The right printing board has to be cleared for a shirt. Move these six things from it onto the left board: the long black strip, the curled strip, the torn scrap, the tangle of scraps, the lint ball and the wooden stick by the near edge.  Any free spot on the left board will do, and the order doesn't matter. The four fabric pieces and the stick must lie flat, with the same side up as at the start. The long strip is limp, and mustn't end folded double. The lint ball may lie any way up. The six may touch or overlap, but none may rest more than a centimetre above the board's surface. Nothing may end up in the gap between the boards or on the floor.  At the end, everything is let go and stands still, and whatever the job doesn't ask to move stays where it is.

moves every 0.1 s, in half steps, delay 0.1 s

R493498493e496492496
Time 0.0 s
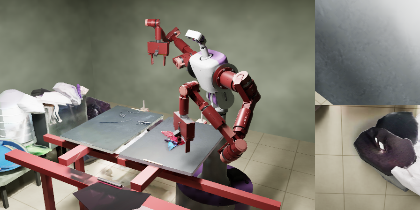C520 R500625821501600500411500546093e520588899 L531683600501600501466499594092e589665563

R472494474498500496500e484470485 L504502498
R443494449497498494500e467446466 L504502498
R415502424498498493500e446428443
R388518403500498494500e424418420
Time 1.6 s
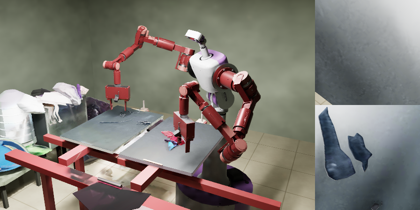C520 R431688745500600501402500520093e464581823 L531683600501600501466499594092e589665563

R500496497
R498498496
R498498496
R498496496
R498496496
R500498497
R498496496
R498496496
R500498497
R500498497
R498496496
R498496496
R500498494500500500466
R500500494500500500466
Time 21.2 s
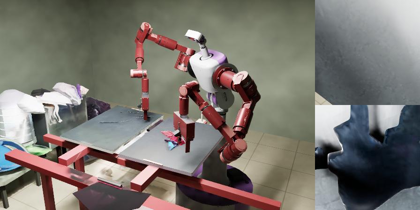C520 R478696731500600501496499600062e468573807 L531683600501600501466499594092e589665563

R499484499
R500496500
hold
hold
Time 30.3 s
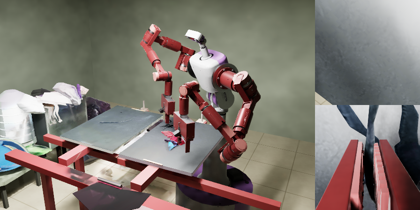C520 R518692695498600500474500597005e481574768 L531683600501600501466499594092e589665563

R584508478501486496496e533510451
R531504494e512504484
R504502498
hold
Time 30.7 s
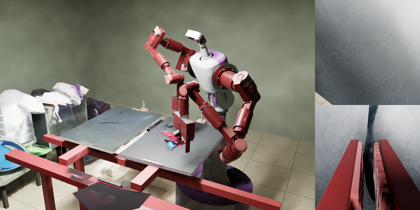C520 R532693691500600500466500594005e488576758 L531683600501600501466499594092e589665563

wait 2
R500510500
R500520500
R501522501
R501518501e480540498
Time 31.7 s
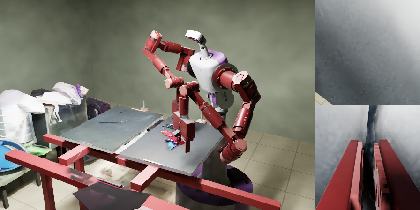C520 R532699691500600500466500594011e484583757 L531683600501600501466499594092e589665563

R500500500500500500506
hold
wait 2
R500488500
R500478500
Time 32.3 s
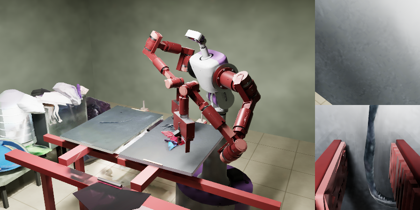C520 R532699691500600500466500594022e484584757 L531683600501600501466499594092e589665563

R500474500e485516510
R500472500e482520510
R500472500
R500484500
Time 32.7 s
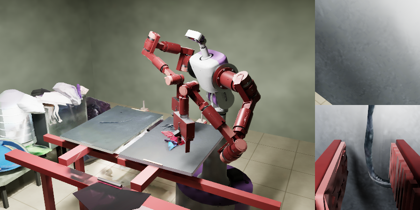C520 R532693691500600500466500594022e482585759 L531683600501600501466499594092e589665563

hold
hold
hold
R482500502500504500500e495498509
R430498510500512503500e478492535
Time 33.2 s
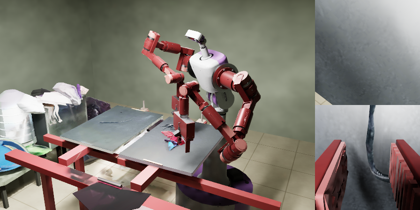C520 R531692691500600500467500594022e480583763 L531683600501600501466499594092e589665563

R363494525502524504500e459486569
R310492546500536503500e443482603
R274488578499544504500e440480636
R258488613500550503500e446482656
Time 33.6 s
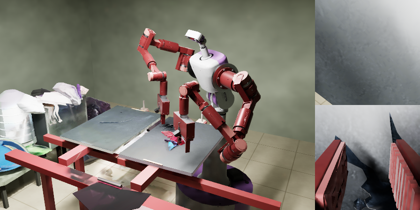C520 R500691699498600501486499599022e473581778 L531683600501600501466499594092e589665563

R259488646500554500500e458486669
R278492676500554500500e474490676
R313496689499552499500e492496671
R352502688497546497500e506500657
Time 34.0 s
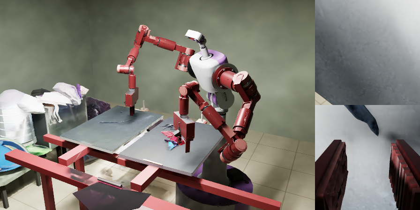C520 R451689732498600502525499597022e465578812 L531683600501600501466499594092e589665563

R391506670497538497500e515504633
R427506632497530497500e517506599
R461504579499518499500e511504558
R487502529500508500500e505502521
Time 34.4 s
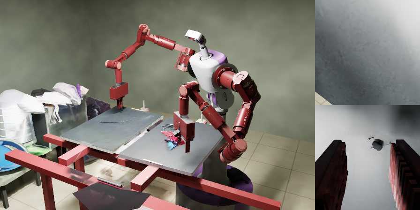C520 R429690766500600501550499587022e468579837 L531683600501600501466499594092e589665563

R497500506
hold
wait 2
R506512497
R511522494
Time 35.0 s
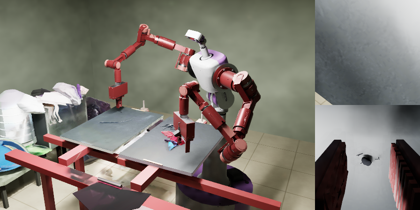C520 R429691766500600500551500586022e468580839 L531683600501600501466499594092e589665563

R511524494
R511524494
R510522495
R507516496
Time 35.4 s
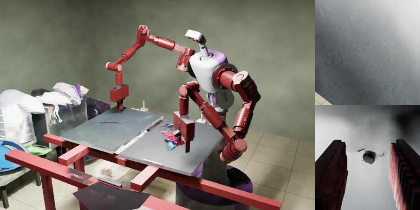C520 R431695764500600500551500586022e467581838 L531683600501600501466499594092e589665563

R504516498
R503518500
R501514499
R501510499
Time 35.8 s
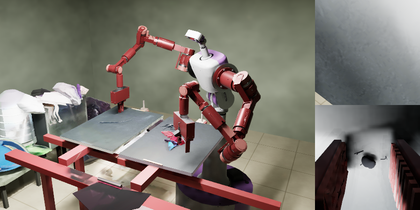C520 R432699764500600500550500586022e466582837 L531683600501600501466499594092e589665563

R500508500
R500504500500500500478
R500500500500500500478
R500500500500500500494
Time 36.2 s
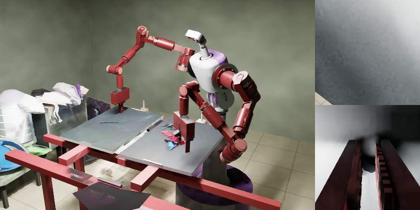C520 R432700764500600500550500586006e466583837 L531683600501600501466499594092e589665563

hold
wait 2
R500488500
R500476500
R500472500
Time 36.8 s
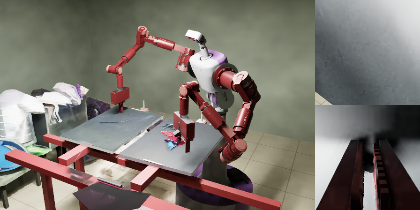C520 R432699764500600501550499586005e466582837 L531683600501600501466499594092e589665563

R500472500
R500474500
R500486500
hold
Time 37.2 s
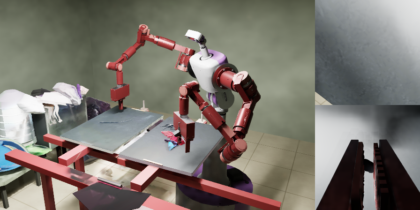C520 R432693764500600501550499586005e467580838 L531683600501600501466499594092e589665563

hold
hold
R518498475500494500496e497498486
R567492415499478501496e492488448
R636490351497458503496e492478401
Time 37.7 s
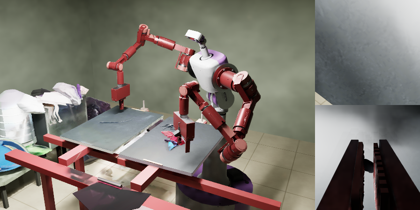C520 R439692756500600500544500590005e467578831 L531683600501600501466499594092e589665563

R702492325497442503496e498472363
R752498342499434501496e510472341
R770504387503434500496e524476338
R759512439504438498496e534484351
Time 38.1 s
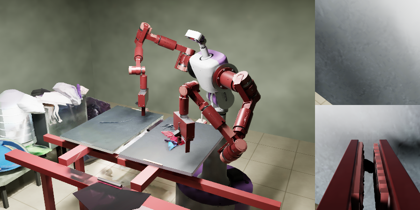C520 R489691723499600499500501600005e469573804 L531683600501600501466499594092e589665563

R705514479501452499497e535488384
R623510498501470499496e525494430
R545504502503488500497e511500471
R508500500
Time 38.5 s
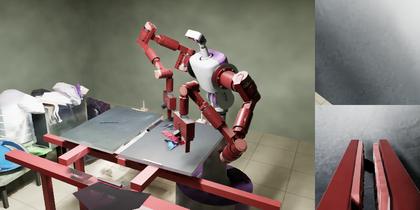C520 R518693721500600500476500597005e473571786 L531683600501600501466499594092e589665563

hold
hold
hold
R500510500
R500520500
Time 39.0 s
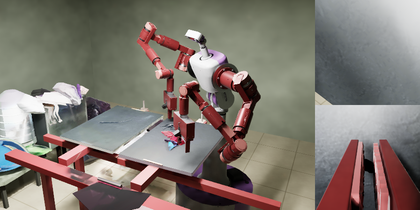C520 R518694721500600501476499597005e474572785 L531683600501600501466499594092e589665563

R500522500
R500520500
R500516500
R500514500
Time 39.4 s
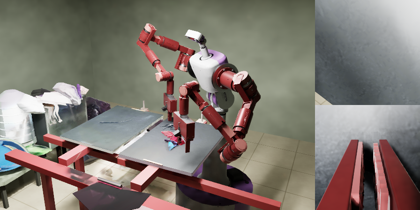C520 R518698721500600501476499597005e473574783 L531683600501600501466499594092e589665563

R500508500500500500519
R500502500500500500519
R500500500500500500506
hold
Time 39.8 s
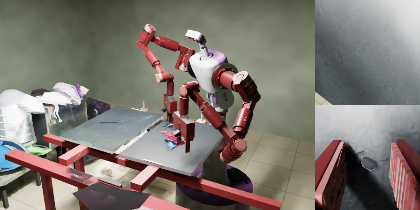C520 R518699721500600501476499597023e473574783 L531683600501600501466499594092e589665563

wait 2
R500490500
R500478500
R499472499500500500505
R500472500500500500505
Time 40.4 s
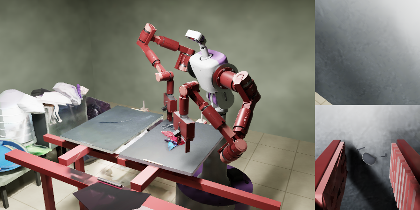C520 R518696721500600501476499597024e473573784 L531683600501600501466499594092e589665563

R500472500
R500484500
hold
hold
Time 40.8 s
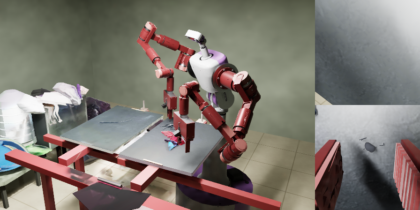C520 R518692721500600500476500597027e474571787 L531683600501600501466499594092e589665563

hold
R486500506500504500500e496498513
R445496520500512503500e490494543
R399492542499524504500e484488581
R365488567500536506500e483484614
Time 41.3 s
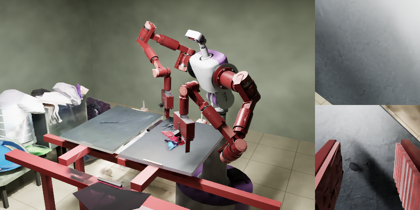C520 R510691724499600500483499598027e473570793 L531683600501600501466499594092e589665563

R345486593500544506500e488486638
R346488616500550503500e498490656
R358492635500552500500e510498664
R382496642497548497500e523504659
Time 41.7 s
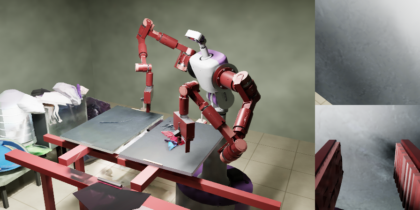C520 R478689746496600502516499599027e471568822 L531683600501600501466499594092e589665563

R410500638496544496500e532510646
R438504620497538497500e534514621
R461506593497530497500e529516588
R480506553497518497500e520510552
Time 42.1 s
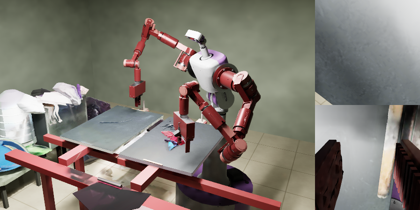C520 R461690773499600501545500589027e477569849 L531683600501600501466499594092e589665563

R492502520499506499500e506506520
hold
hold
hold
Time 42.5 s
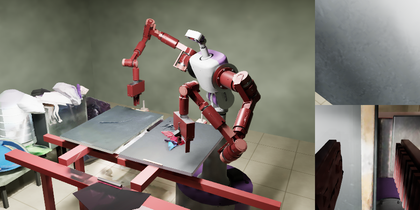C520 R460690778500600500549500587027e479571855 L531683600501600501466499594092e589665563

hold
R506512497
R510522493
R513524493
R513522493
R511522494500502500500
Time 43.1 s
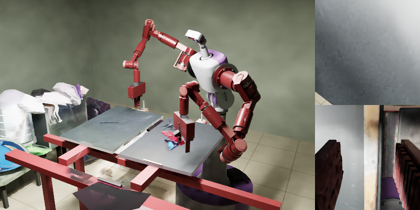C520 R461694777500600500550500587027e477572853 L531683600501600501466499594092e589665563

R510518495
R506516497
R503518497
R501514499
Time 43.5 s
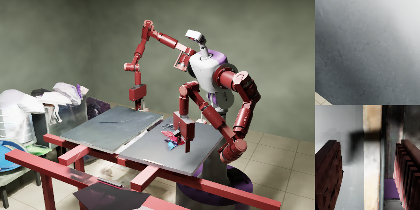C520 R463698775500600500550500586027e476573851 L531683600501600501466499594092e589665563

R500508500
R500508500
R500506500500500500473
R500502500500500500473
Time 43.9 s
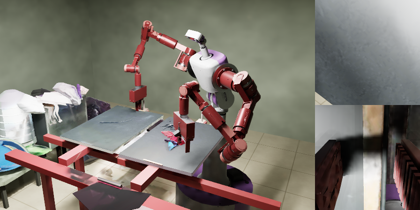C520 R464700777501600501550499587008e475573850 L531683600501600501466499594092e589665563

R499498499500500500493
R500500497500500500493
R501498499500500500493
R500486500
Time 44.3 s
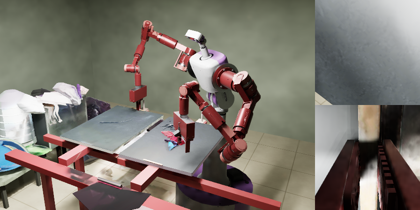C520 R463699776500600501550499586009e475573851 L531683600501600501466499594092e589665563

R500476500
R499472499
R500472500
R500474500
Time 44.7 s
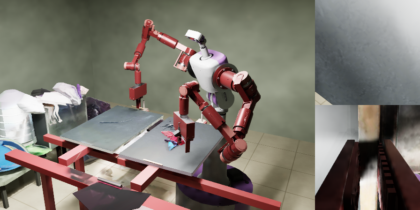C520 R463694776500600501550499586009e477571852 L531683600501600501466499594092e589665563

R500486500
hold
hold
hold
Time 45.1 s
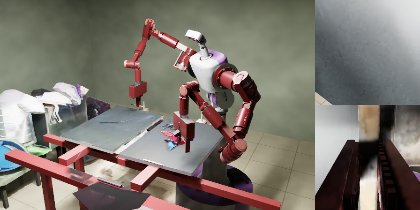C520 R463692776500600501550499586009e477570852 L531683600501600501466499594092e589665563

R493500493500498500493e497500494
R474496472502488504493e486498468
R453492442506474508493e471498431
R441490408509462508493e462500395
R442490376509454508493e460508368
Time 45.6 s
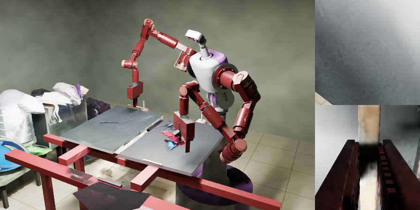C520 R454690764495600504533498594009e473571837 L531683600501600501466499594092e589665563

R453492343509448508493e463518344
R478498311509442505493e473530325
R509504290506438503493e488544318
R546508279503436497493e505554315
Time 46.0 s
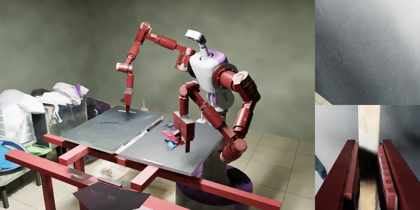C520 R447689731489599506496493600008e468575808 L531683600501600501466499594092e589665563

R581512284503440494493e525560322
R606516298500444492493e542564333
R627518323500446489493e553562354
R630514354500454486493e559556377
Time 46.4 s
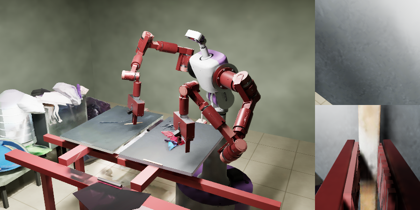C520 R464691687491600502452494587008e473587772 L531683600501600501466499594092e589665563

R620512385498464487493e557548402
R594508418498474490493e546534431
R558506456500484494493e530520460
R522502485e511508486
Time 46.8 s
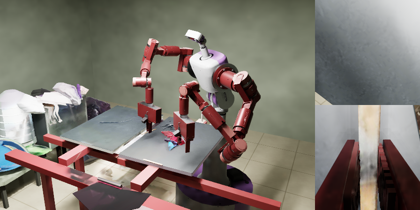C520 R488693664500600500431500572009e483596753 L531683600501600501466499594092e589665563

R503500497
hold
hold
hold
